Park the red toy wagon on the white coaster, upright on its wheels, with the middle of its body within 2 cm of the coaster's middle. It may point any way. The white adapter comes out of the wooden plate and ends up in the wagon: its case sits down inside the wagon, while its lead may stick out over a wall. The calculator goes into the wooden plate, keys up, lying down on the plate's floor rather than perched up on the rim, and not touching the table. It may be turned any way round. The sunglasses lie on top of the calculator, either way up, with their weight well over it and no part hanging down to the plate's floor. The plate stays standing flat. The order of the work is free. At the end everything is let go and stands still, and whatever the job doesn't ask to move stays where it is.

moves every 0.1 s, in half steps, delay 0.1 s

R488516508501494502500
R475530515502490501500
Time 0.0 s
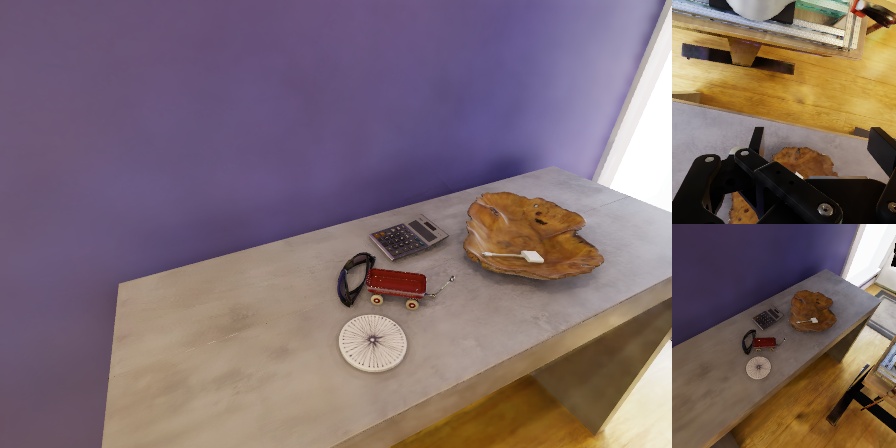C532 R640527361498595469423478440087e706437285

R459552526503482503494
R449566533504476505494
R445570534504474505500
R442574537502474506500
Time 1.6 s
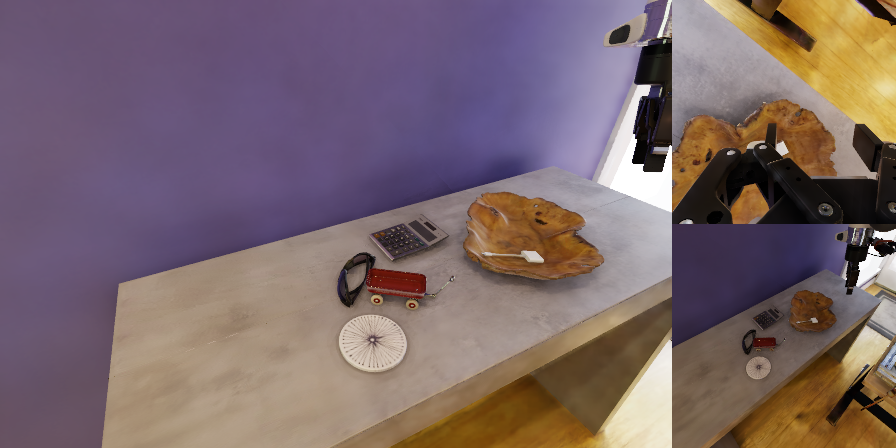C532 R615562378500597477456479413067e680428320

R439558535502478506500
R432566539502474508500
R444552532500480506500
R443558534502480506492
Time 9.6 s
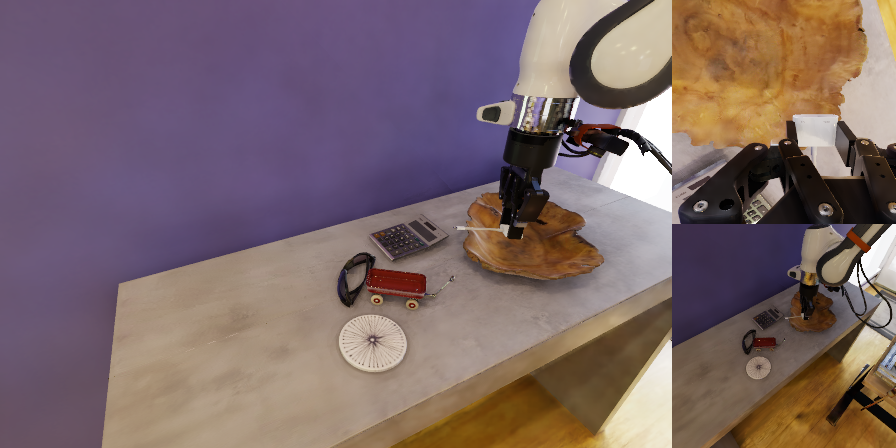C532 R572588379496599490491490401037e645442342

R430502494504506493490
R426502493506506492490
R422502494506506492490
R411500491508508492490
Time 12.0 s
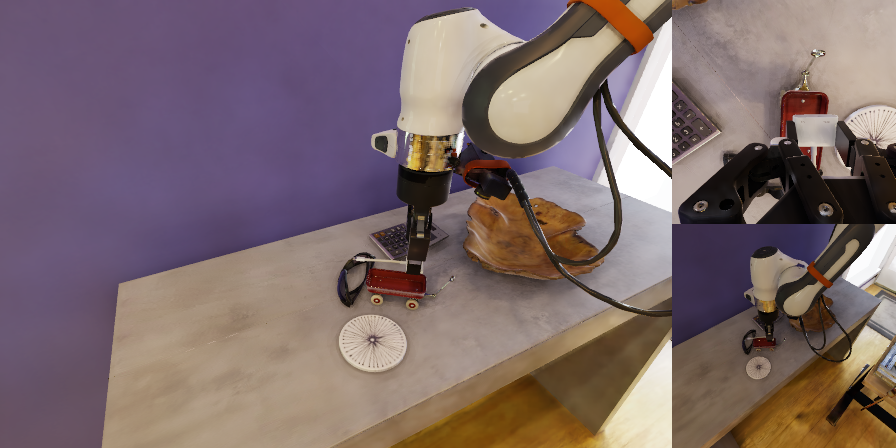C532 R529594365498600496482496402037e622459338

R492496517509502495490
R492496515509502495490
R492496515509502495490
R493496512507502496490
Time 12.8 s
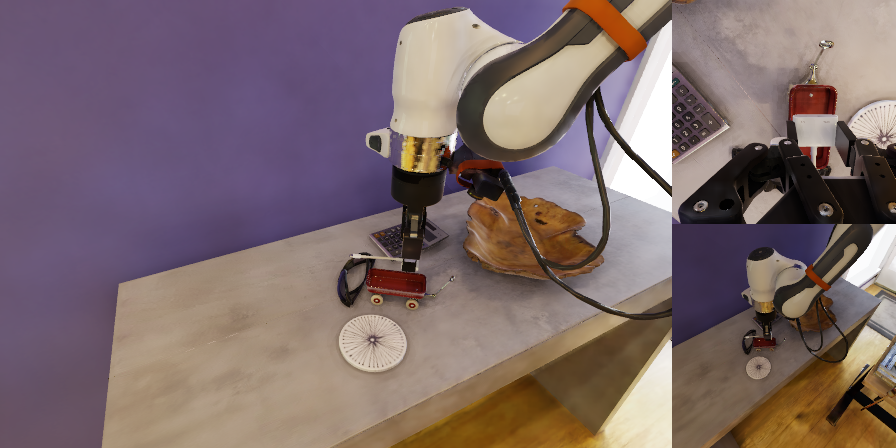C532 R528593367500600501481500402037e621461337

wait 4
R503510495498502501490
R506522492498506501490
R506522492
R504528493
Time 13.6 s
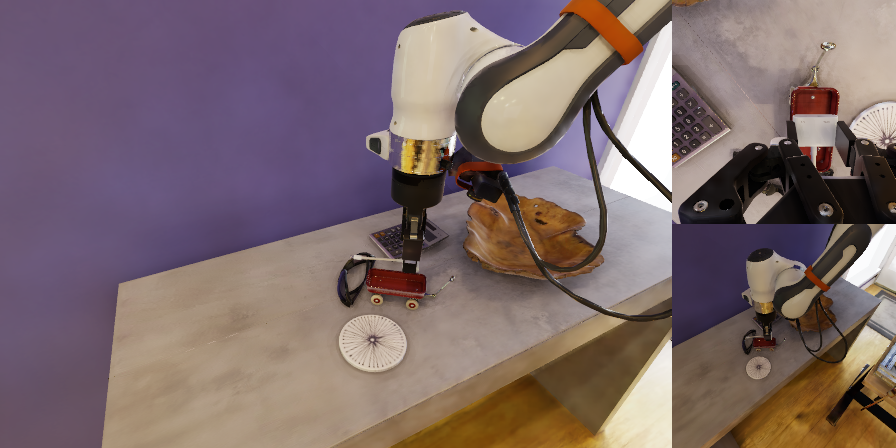C532 R529595367501600500479500402037e620461337

R500528494
R496526495
R495524495
R493522496
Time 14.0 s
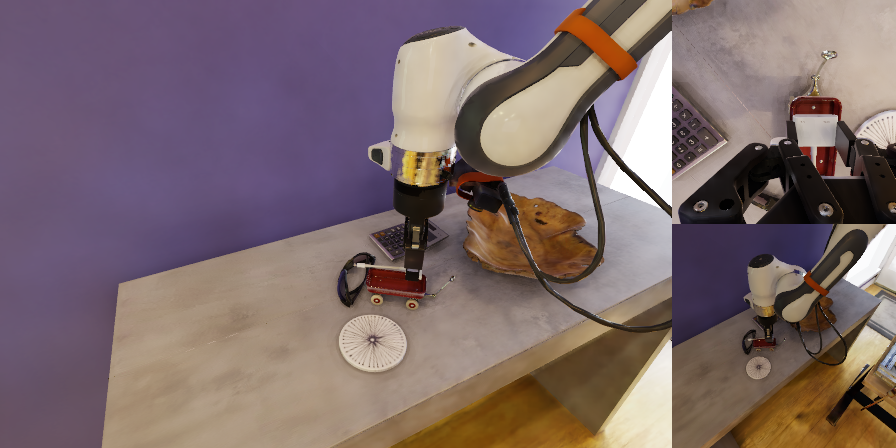C532 R530598366502600500479500402037e619463337

R491520496
R491520496
R491518496
R489514497
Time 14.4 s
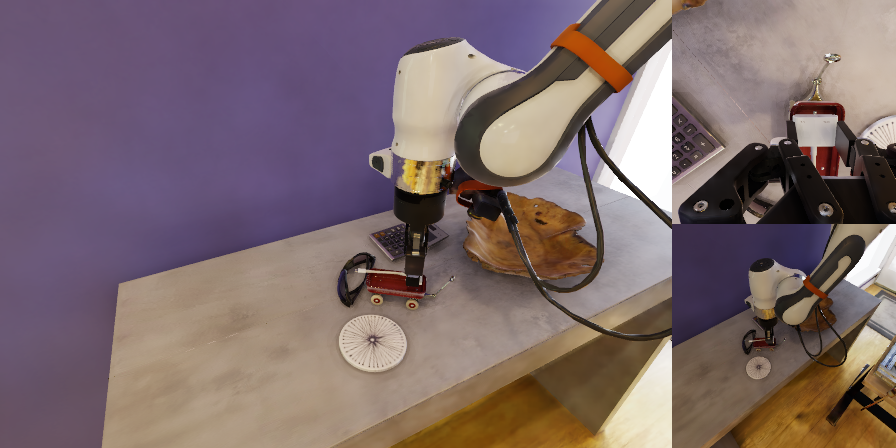C532 R530601366502600500479500402037e618464337

R489508497
R489504497
R489502497
R489502497
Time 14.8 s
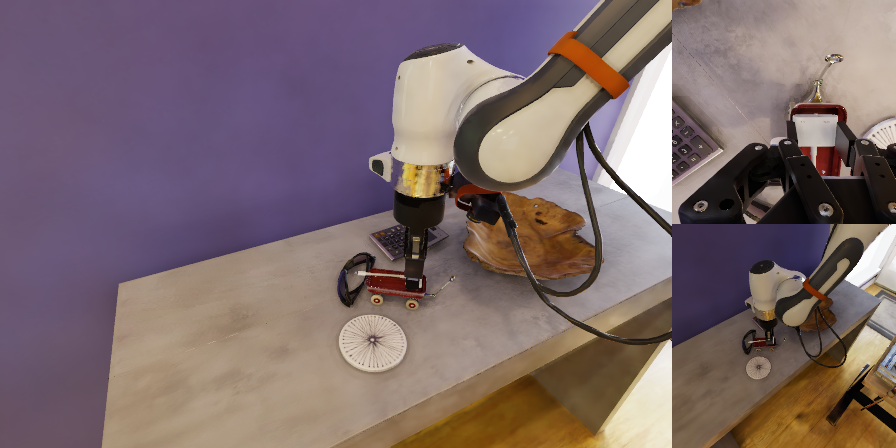C532 R530602366501600500479500402037e618465338

R493502496
R495502495499502502534
R499502496498502501534
R499500496498502501534
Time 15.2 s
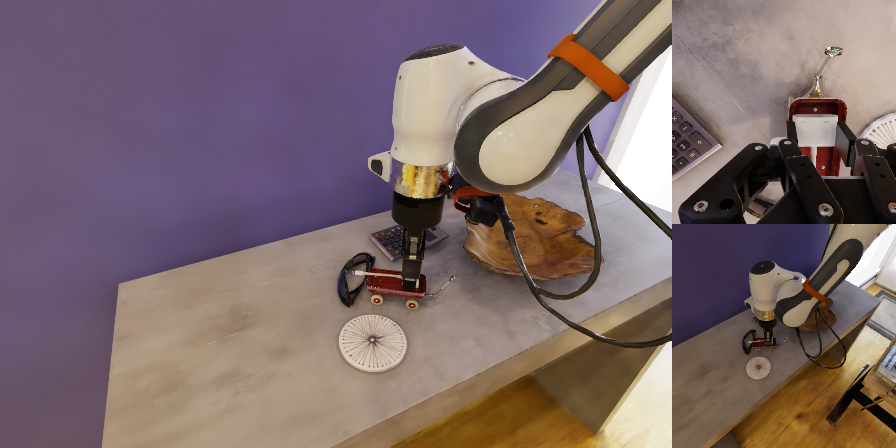C532 R529602366500600500478500402041e618465337

R499500498498500501525
R499500498500500500516
R499500498500500500506
hold
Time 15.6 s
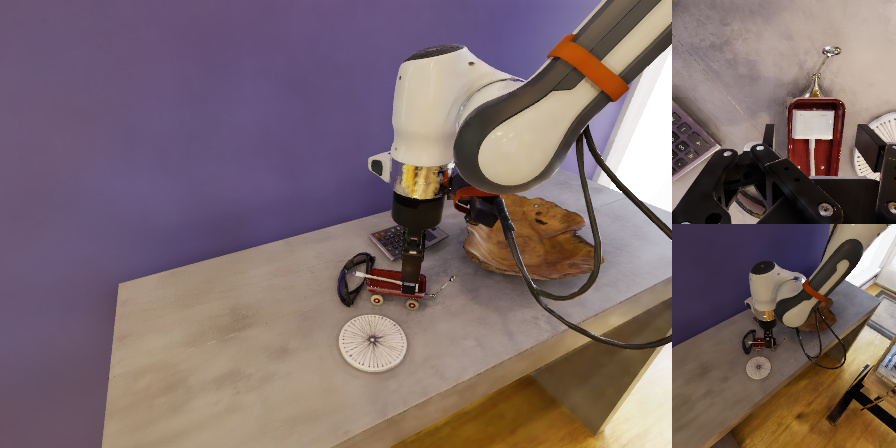C532 R529602366500600500478500403070e618465337

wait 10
R496506501
R490510503
R486514504
R483516505
R483516505
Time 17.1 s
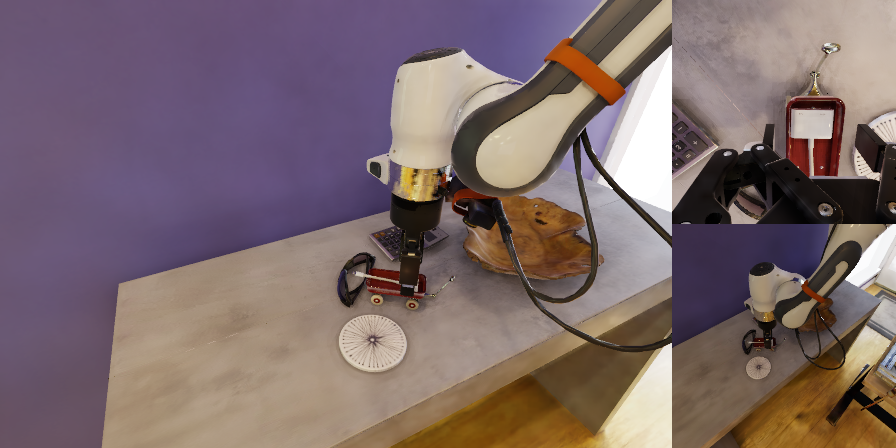C532 R528603366500600500478500402070e617466338

R481516505
R485514504
R488508503
R492504502
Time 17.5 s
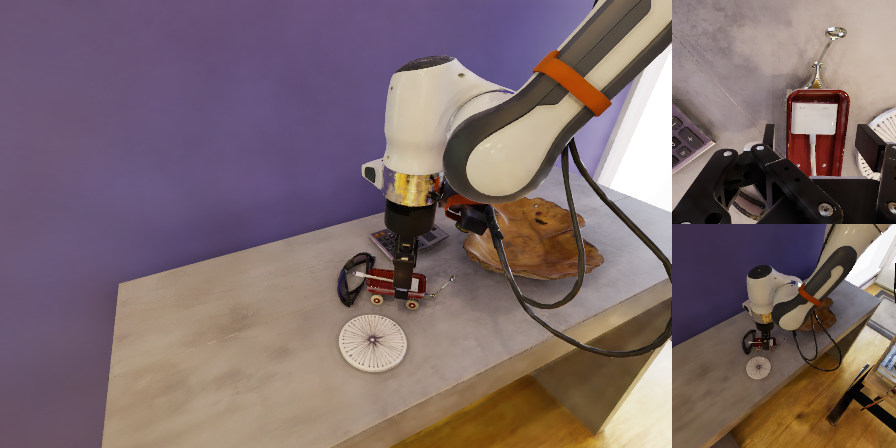C532 R526606366499600500478500402070e616469338

R496500501
hold
hold
hold
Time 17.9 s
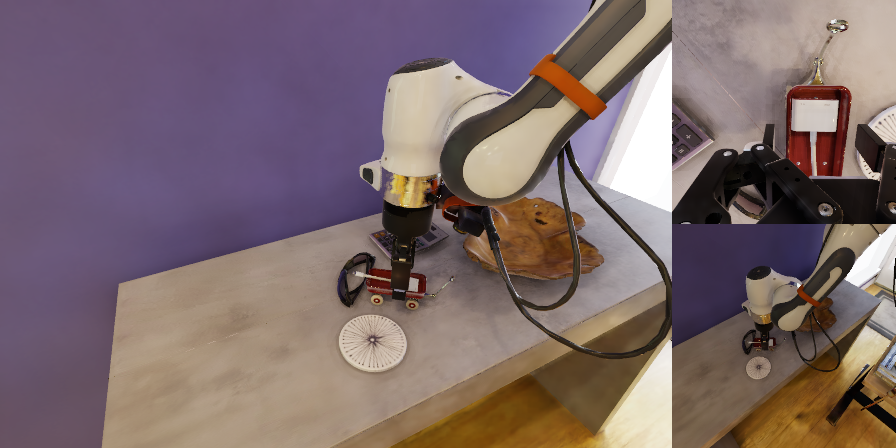C532 R525606367499600500478500402070e615469338

R502500501499500498460
R502500501499500498460
R502500501499500498460
R502500501499500498460
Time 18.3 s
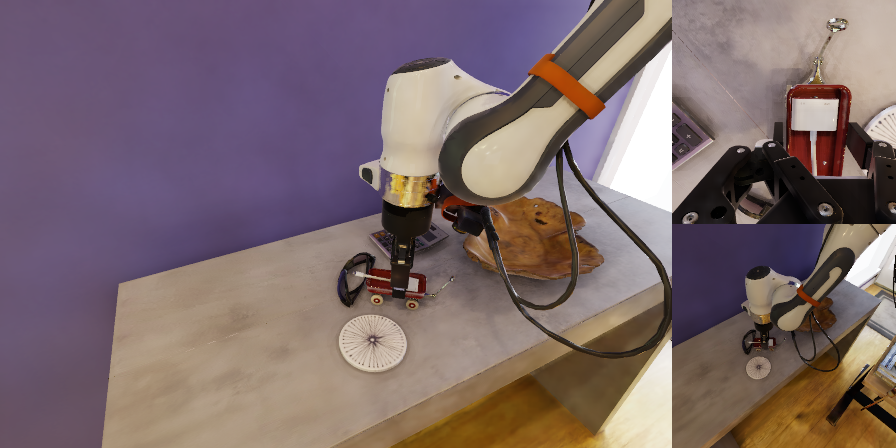C532 R525606367500600500478500403050e615470338

R502502501500500500460
R501502502500500500460
R501502502500500500460
R501502502
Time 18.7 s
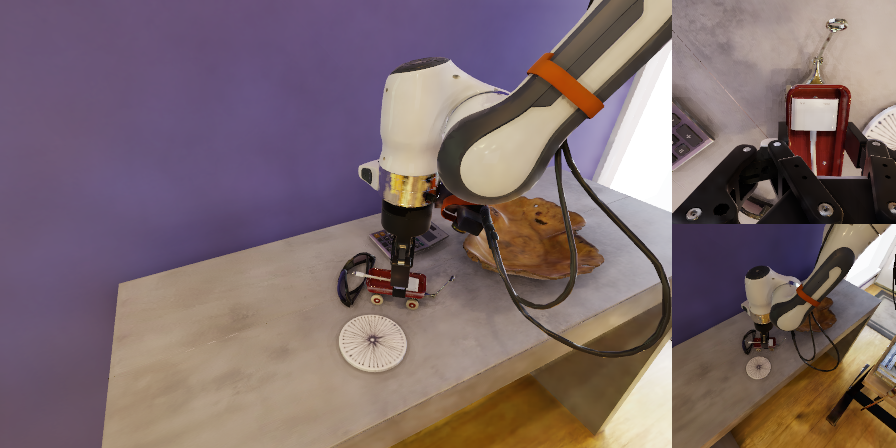C532 R525606367500600500478500403050e615469338

R501502502
R502500501
R502500501
R502500501
R500500500
R502500499
R502500501
R500482500
R502462499
R491444482
R482428464
R470434436
R462448415
R465464416
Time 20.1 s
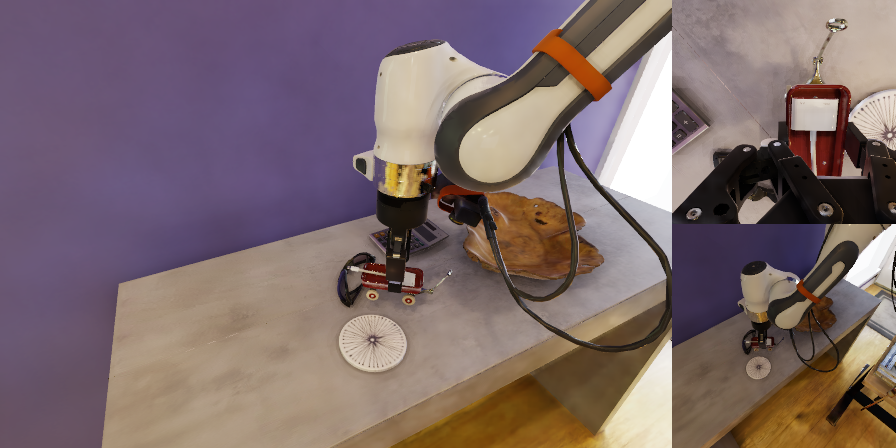C532 R521599361500600500478500403050e615468335

R465478416
R467482426
R466486437
R473490453
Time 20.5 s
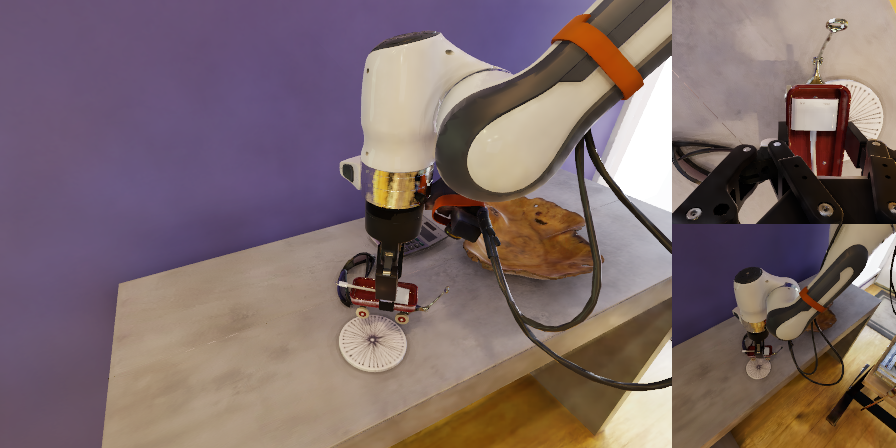C532 R517598350500600500478500403050e615467331

R477504467
R481514476
R483518482
R483518484
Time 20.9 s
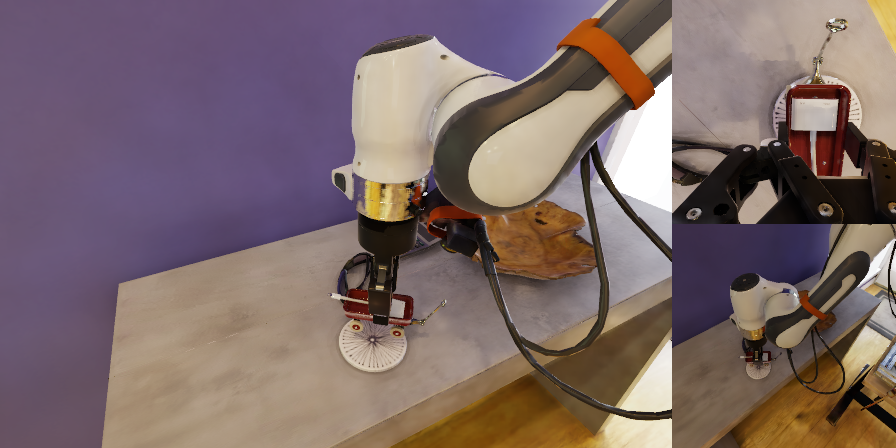C532 R515599345500600499477499403050e613469329

R484514488
R485512490
R486512493
R486512493
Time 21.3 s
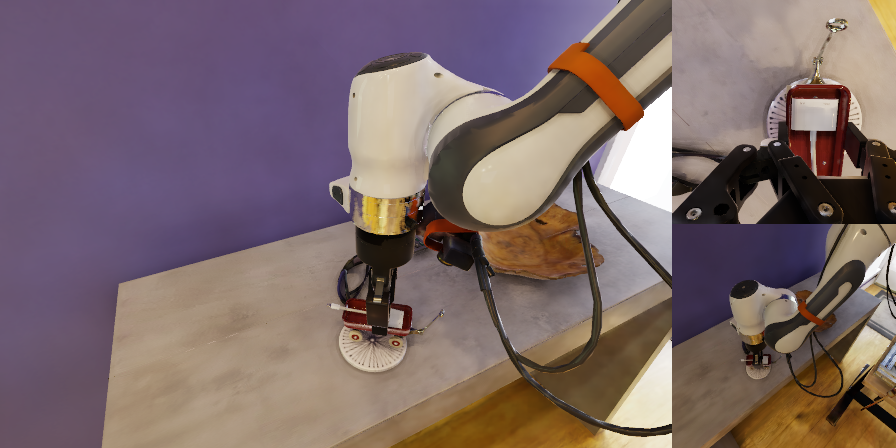C532 R515602344501600499477500403050e612471329

R486510495
R486504495
R484498496
R486498495
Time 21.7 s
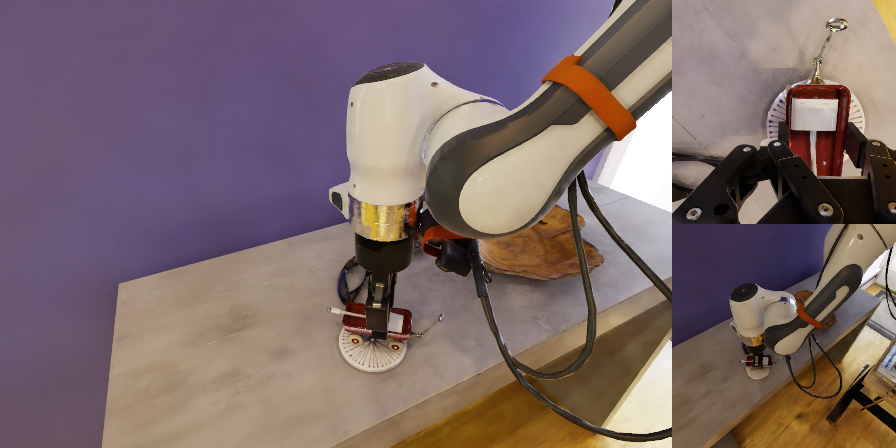C532 R514604344502600499477500403050e611473329

R486498495
R486498495
R488498495
R493498496
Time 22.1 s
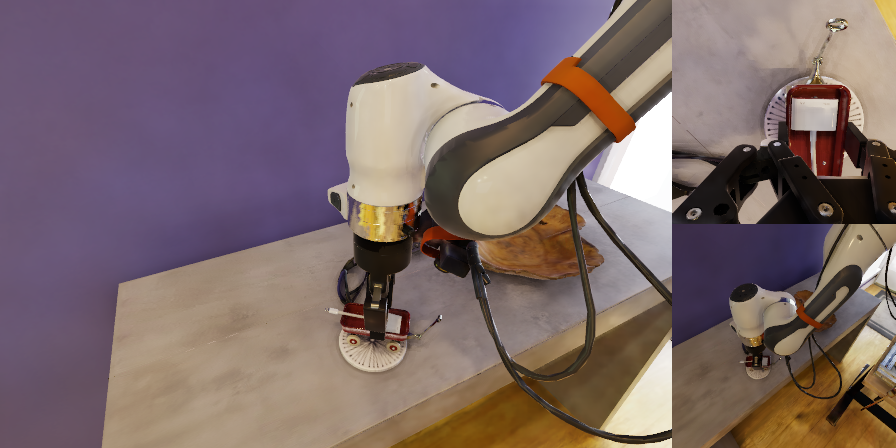C532 R513604343501600499477500403050e611473329

R496498499
hold
hold
hold
